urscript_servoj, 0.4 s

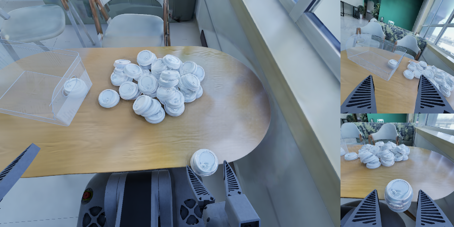R joints -141 -45 2 -153 34 -14 -35, 332 -215 58, 85 6 -53, 7 -100 0, 104. L joints 141 -16 -8 -168 -17 32 -11, 358 250 186, 93 -2 -35, 10 -94 32, 119. Camera 254 -87 545, 48 -5 -88, -6 -100 3
servoj([-2.4539, -0.7775, 0.0383, -2.6617, 0.6002, -0.2363, -0.6175]) # right
rq_move(34) # right
servoj([2.4584, -0.2867, -0.1446, -2.9406, -0.2963, 0.5545, -0.1908]) # left
rq_move(2) # left

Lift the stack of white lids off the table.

servoj([-2.3371, -0.6297, -0.2665, -2.1333, 0.1886, 0.4239, -0.5553]) # right
rq_move(32) # right
